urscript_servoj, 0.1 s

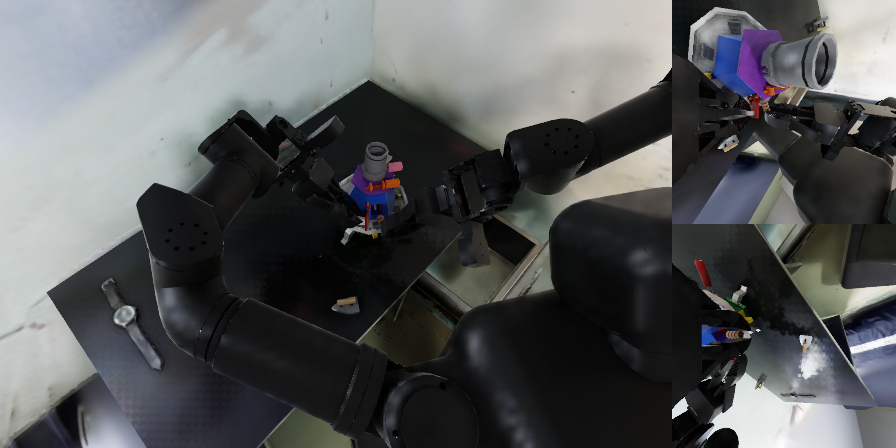R joints 62 -153 -66 -128 0 13 33, 350 128 128, 22 59 -78, -7 81 59, 13. L joints 70 125 60 -86 60 -1 -90, 387 190 135, -52 -61 -60, -85 46 27, 8. Camera -29 326 767, 54 -12 -83, -21 -98 1
servoj([1.0764, -2.6655, -1.1487, -2.2261, 0.0005, 0.2279, 0.5748]) # right
rq_move(220) # right
servoj([1.2247, 2.1734, 1.0478, -1.5091, 1.0543, -0.0197, -1.5701]) # left
rq_move(233) # left

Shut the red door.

servoj([1.0810, -2.6722, -1.1507, -2.2156, -0.0012, 0.2293, 0.5730]) # right
rq_move(255) # right
rq_move(240) # left
